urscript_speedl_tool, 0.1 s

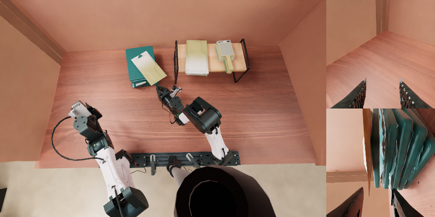R -48 810 395, -59 4 80, 3 100 -3, 31. L -400 677 230, -58 28 77, 80 0 60, 39. Camera 900, -2 95 31, 100 2 0

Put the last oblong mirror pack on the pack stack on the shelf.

speedl(in_tool([-0.003, -0.018, 0.062, 0.04, 0.00, 0.00]), a=5) # right
rq_move(166) # right
speedl(in_tool([0.000, 0.000, 0.000, 0.00, 0.00, 0.00]), a=5) # left
rq_move(145) # left
